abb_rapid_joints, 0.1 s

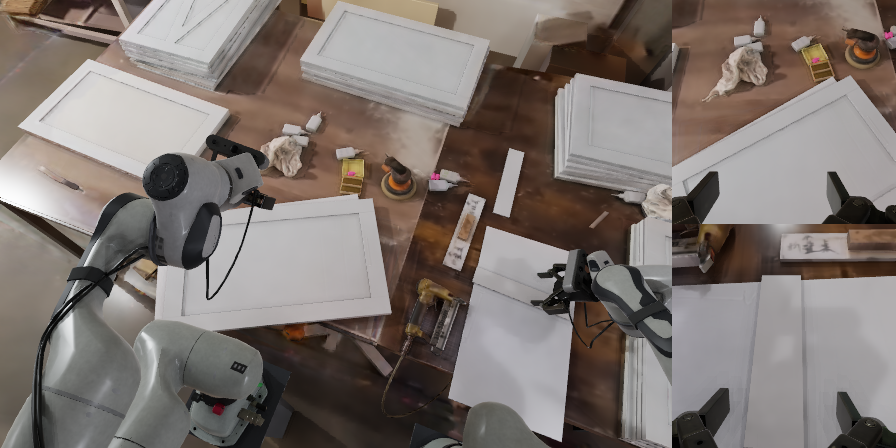R joints -81 58 58 -113 -21 131 -102, 538 -417 48, 4 58 -81, 100 -6 1, 88. L joints 4 -64 5 -161 3 126 8, 353 344 411, 49 2 -87, -2 -100 -4, 88. Camera -43 -15 1203, 44 17 -88, 36 -93 0
T_ROB_R: MoveAbsJ [-80.8,58.0,58.0,-112.9,-20.8,130.5,-102.1], vmax, fine, tool0;
T_ROB_R: g_MoveTo 87.8;
T_ROB_L: MoveAbsJ [4.1,-64.2,5.2,-161.4,3.0,125.8,7.9], vmax, fine, tool0;
T_ROB_L: g_MoveTo 87.8;

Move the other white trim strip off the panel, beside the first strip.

T_ROB_R: MoveAbsJ [-79.2,59.2,55.7,-112.1,-22.2,130.3,-102.1], vmax, fine, tool0;
